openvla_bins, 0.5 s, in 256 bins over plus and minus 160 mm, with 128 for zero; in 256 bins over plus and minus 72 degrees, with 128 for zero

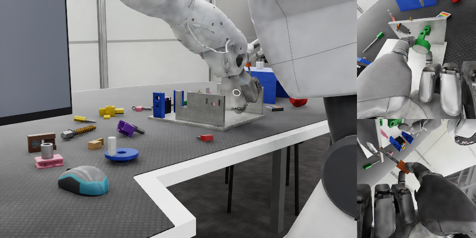R 209 -177 1295, -77 62 -15, 30 15 -94, 10, tips -47 -88 192, -46 -105 193, -28 -79 94, -8 -80 88, 11 -86 81. L 180 -69 1248, 36 -2 93, 42 90 -15, 37, tips -51 76 191, -51 126 193, -26 85 90, -5 87 85, 13 92 75. Camera 251, 0 -98 -20

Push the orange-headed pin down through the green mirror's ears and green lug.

127 127 117 124 127 138 0 128 128 128 128 128 128 128 128 128 128 128 128 128 128 128 128 128 128 128 128 128 64 128 128 128 128 128 128 128 128 128 128 128 128 128 128 128
